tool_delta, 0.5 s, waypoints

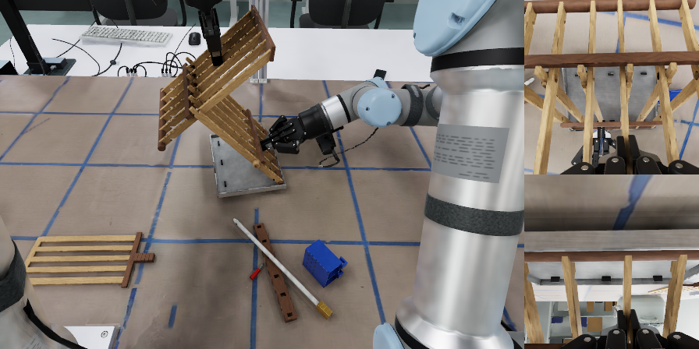R 8 546 630, -89 41 -17, 19 1 -98, 7. L -91 322 650, 10 99 2, -19 0 98, 7. Camera 630, 1 72 70, 100 -1 0

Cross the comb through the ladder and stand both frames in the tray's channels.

R500500498500497500493 L439500596500493500494
